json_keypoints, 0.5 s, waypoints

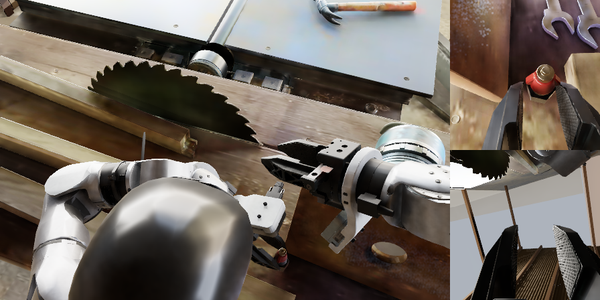R 223 -36 272, 30 88 -37, -89 40 22, 28. L 202 -63 51, -9 -78 -62, -99 12 0, 25. Camera -73 -72 672, 57 19 -80, 32 -95 0
{"right": {"points": [186.3, -141.0, 316.6, 243.8, -45.2, 266.7, 201.2, -26.1, 277.1]}, "left": {"points": [213.7, 30.0, 125.8, 180.1, -60.4, 51.0, 224.4, -65.8, 51.0]}}

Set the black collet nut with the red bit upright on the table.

{"right": {"points": [186.2, -140.9, 316.6, 243.9, -45.2, 266.9, 201.1, -26.1, 276.9]}, "left": {"points": [212.2, 24.8, 107.0, 191.8, -66.3, 30.9, 211.6, -68.8, 31.2]}}
